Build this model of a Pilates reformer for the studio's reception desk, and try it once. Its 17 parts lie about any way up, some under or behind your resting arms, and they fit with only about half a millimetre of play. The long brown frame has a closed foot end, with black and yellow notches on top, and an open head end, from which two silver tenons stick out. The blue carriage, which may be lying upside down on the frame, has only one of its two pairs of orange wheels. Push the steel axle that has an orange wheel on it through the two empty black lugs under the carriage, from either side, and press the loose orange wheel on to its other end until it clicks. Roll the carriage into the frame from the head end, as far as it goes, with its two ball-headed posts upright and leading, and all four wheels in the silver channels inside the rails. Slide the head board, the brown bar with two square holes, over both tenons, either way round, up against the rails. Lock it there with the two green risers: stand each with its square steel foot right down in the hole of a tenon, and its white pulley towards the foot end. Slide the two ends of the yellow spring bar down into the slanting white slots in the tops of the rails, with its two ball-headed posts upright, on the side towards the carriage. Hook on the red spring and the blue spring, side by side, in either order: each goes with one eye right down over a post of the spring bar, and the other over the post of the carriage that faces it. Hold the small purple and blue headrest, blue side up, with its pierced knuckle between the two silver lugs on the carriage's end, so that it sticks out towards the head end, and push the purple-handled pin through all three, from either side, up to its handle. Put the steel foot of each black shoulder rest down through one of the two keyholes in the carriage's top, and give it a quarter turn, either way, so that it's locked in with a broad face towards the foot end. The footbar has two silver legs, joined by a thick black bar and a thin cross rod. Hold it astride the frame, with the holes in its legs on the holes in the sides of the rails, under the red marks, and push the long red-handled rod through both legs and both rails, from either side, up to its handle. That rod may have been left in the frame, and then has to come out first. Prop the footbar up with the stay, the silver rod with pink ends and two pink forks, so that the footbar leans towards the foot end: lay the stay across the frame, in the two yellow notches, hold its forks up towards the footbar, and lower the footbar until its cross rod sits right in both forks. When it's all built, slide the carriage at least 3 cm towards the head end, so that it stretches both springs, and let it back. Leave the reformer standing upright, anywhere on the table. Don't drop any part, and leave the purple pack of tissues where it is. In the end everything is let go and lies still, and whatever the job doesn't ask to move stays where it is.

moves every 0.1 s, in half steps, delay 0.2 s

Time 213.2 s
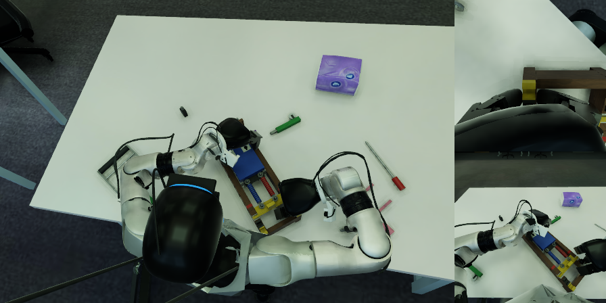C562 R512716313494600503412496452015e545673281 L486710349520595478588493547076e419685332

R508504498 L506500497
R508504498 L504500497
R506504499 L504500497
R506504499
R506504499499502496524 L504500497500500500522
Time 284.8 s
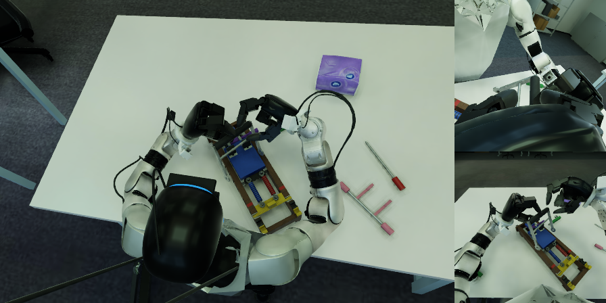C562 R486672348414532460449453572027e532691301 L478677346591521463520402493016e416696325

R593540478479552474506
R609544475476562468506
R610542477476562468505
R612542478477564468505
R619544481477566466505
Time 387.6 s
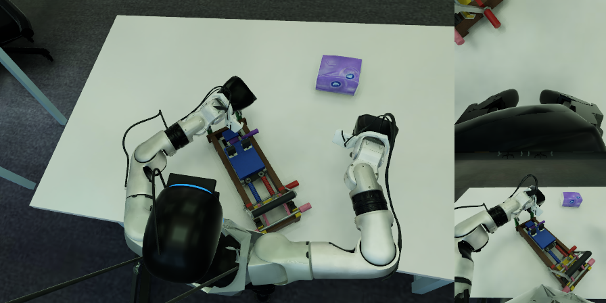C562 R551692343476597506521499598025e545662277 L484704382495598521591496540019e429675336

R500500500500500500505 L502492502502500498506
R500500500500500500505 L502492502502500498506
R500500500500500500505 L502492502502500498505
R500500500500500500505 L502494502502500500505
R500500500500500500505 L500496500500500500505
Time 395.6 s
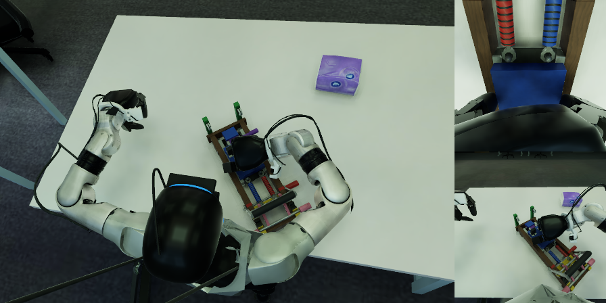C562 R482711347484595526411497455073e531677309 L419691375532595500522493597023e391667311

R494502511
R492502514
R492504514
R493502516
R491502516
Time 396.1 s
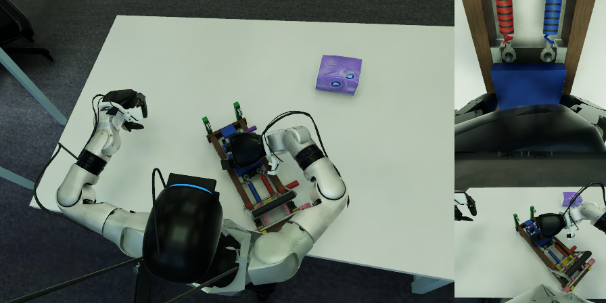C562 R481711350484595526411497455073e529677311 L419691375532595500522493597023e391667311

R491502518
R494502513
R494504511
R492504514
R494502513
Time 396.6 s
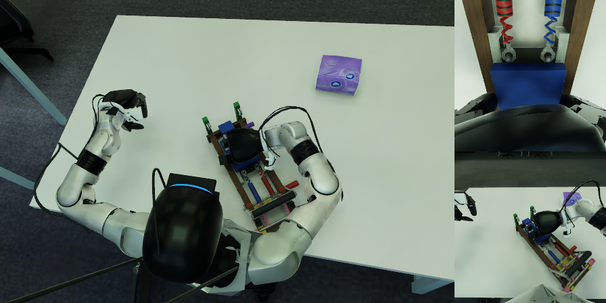C562 R479711353484595526411497455073e526676313 L419691375532595500522493597023e391667311

R496502511
R496504509
R496504509
R497504507
R496504503
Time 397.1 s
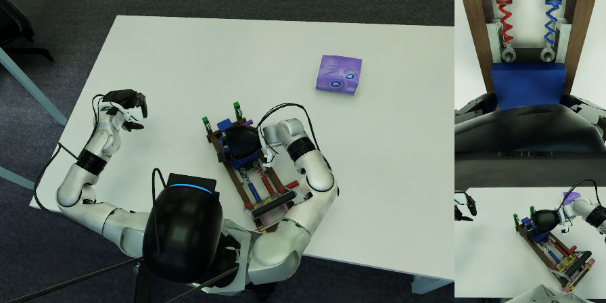C562 R478711355484595526411497455073e524675315 L419691375532595500522493597023e391667311

R498502502
hold
hold
hold
hold
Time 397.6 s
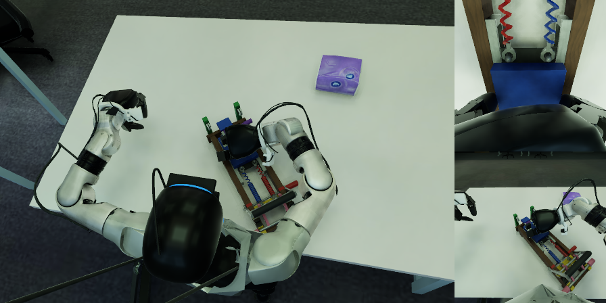C562 R478711355484595526411497455073e524675315 L419691375532595500522493597023e391667311

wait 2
R498504500
R500504498
R499502496
R503504495
R503504493
R505504493
R506502491
R506504489
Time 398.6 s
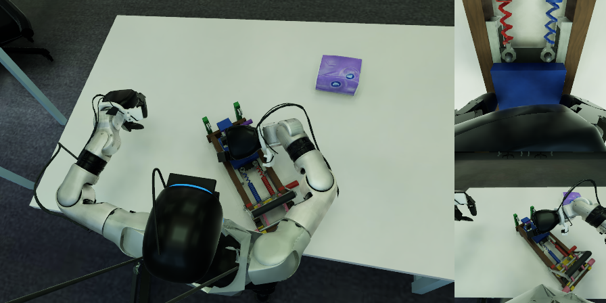C562 R478711355484595526411497454073e525675314 L419691375532595500522493597023e391667311

R508502486
R508502486
R507502484
R507504484
R509502482
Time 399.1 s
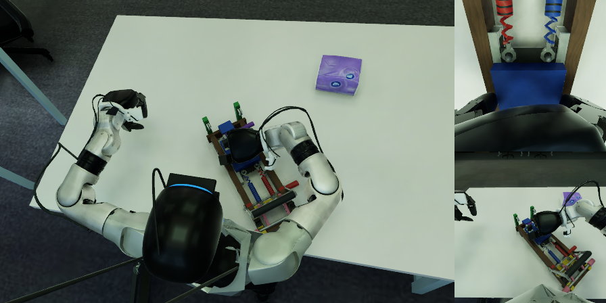C562 R480711352484595526411497454073e527676313 L419691375532595500522493597023e391667311

R509502482
R508504486
R506504489
R508502486
R506502489
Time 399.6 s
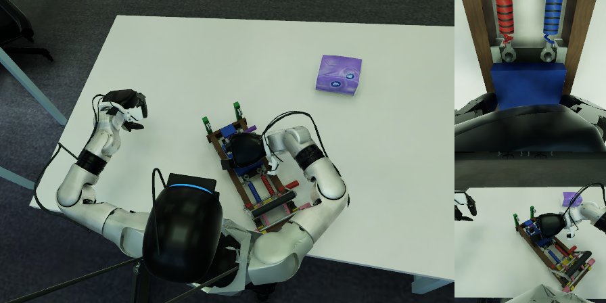C562 R481711349484595526411497454073e530676310 L419691375532595500522493597023e391667311

R506502489
R506504489
R506504489
R504502491
R503502493
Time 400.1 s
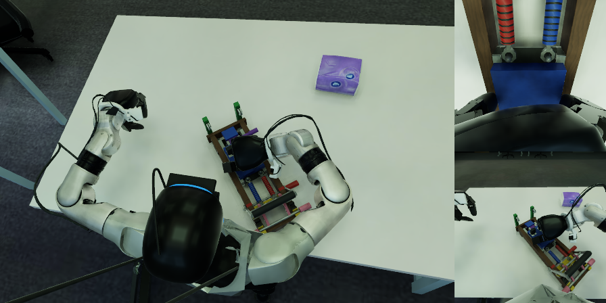C562 R482711347484595526411497454073e532677308 L419691375532595500522493597023e391667311

R503502495
R502502498
R502502498
hold
hold
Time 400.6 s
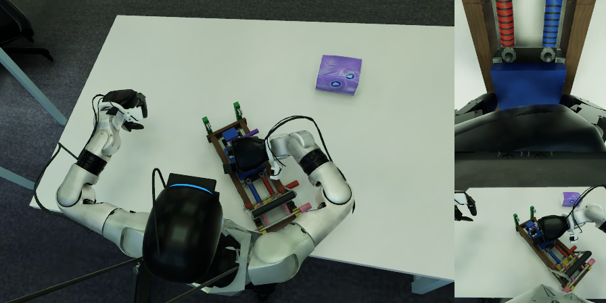C562 R482711346484595527411498455073e532677308 L419691375532595500522493597023e391667311

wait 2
R502502498498500498523
R502502498498500498523
R502502498498500498520
R498496502500502502513
R497492505503502504509
R497492505501502504507
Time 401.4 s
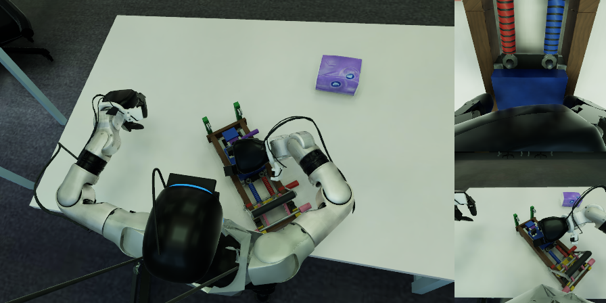C562 R483712345486596524411499455083e532677308 L419691375532595500522493597023e391667311

R498494502500500502506
R498496502500500502505
R498496500502498502505
hold
hold
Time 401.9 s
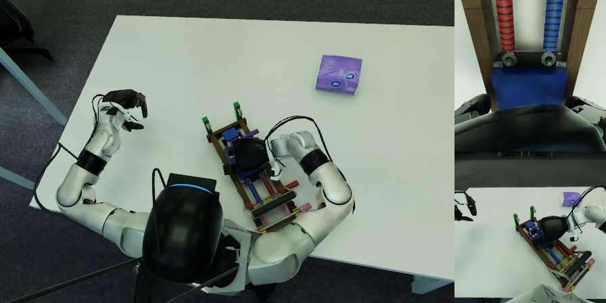C562 R483712346485596524411497455086e532677308 L419691375532595500522493597023e391667311

hold
hold
R504476499
R506452497500502500500
R516436521508526509500
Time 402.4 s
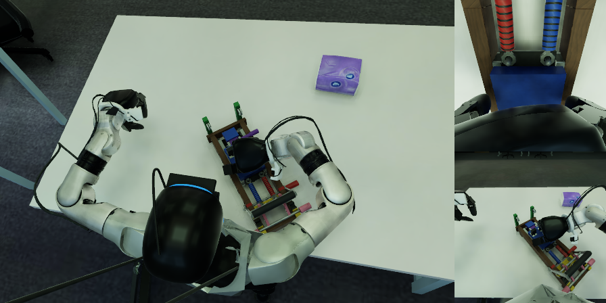C562 R483711346485595526411498455086e533676307 L419691375532595500522493597023e391667311

R525434546514548518500
R542438567519566523500
R551446572517572525500
R568452566513576524500
R578456558511576524500
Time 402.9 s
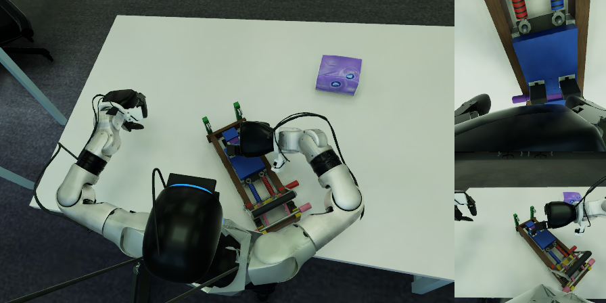C562 R489699355488591539402495482086e536673303 L419691375532595500522493597023e391667311

R590460546505578524500
R597466536501578524500
R602472521495576525500
R609474514491578526500
R609484495485576527500
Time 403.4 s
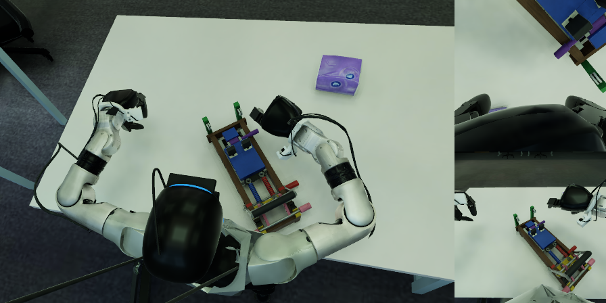C562 R508691366500588547410480538086e541673296 L419691375532595500522493597023e391667311

R609490485483574530500
R606498471480572532500
R599502463478570535500
R588508450475568537500
R582510441473568538500
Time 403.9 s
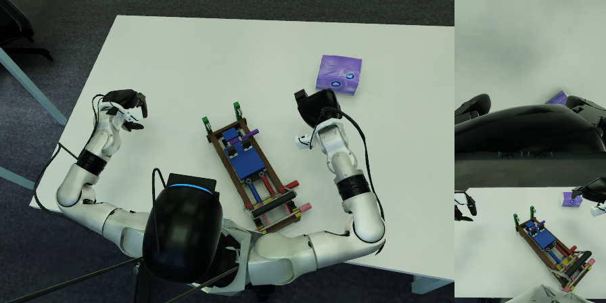C562 R534688363505594532454474585086e544671287 L419691375532595500522493597023e391667311

R571512433471566540500
R559516427470562543500
R544516432473554540500
R533514439477546537500
R518512456483530528500
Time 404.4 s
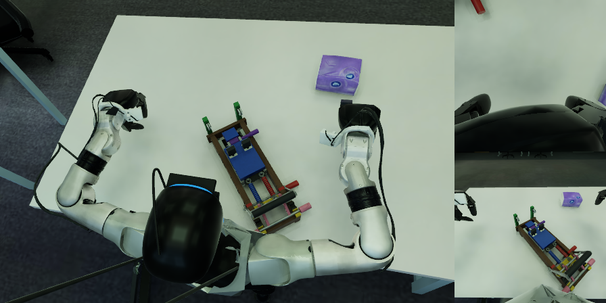C562 R549690349488598513505488599086e545668280 L419691375532595500522493597023e391667311

R514510467485522519500
R509506482492512510500
R508504488494508503500
R507502495
R507502495
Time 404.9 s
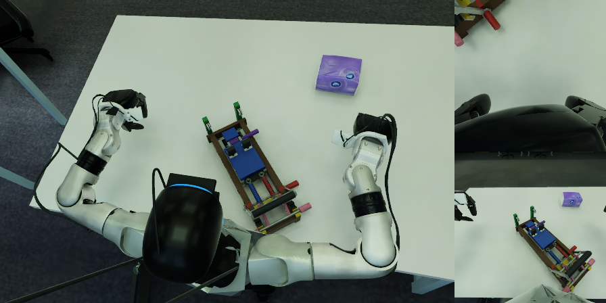C562 R551692343475597507521498598086e545666277 L419691375532595500522493597023e391667311

R507502497
R507502497
R506502497
R504502497
hold
hold
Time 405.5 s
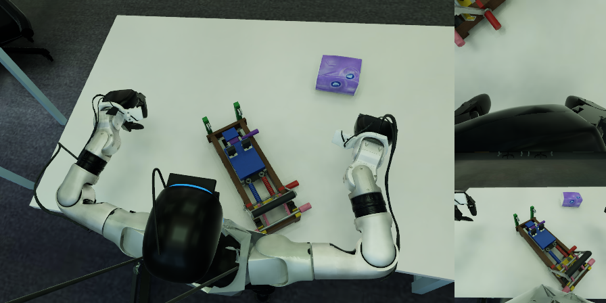C562 R551692343475597507521499598086e545666277 L419691375532595500522493597023e391667311

hold
hold
hold
hold
hold
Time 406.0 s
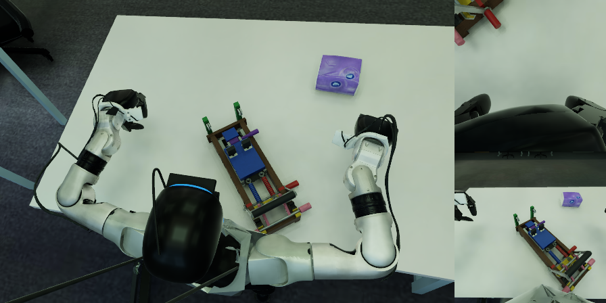C562 R551692343476597507522499598086e545666277 L419691375532595500522493597023e391667311

hold
hold
hold
hold
hold
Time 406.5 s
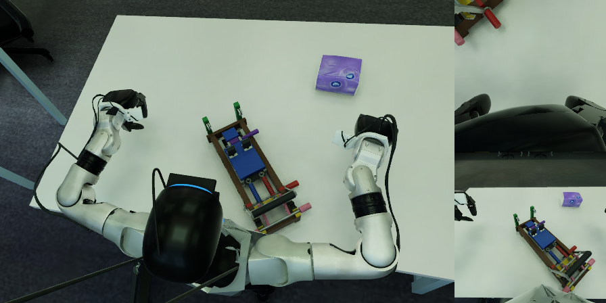C562 R551692343476597507522499598086e545666277 L419691375532595500522493597023e391667311

hold
hold
hold
hold
hold
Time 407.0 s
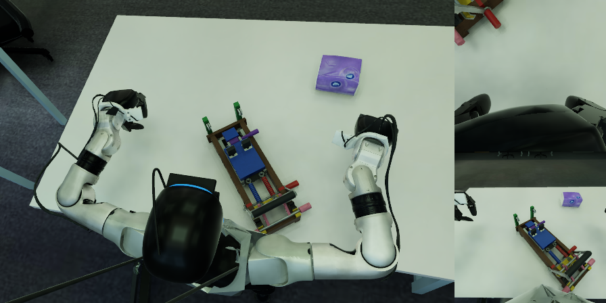C562 R551692343476597507522499598086e545666277 L419691375532595500522493597023e391667311

done
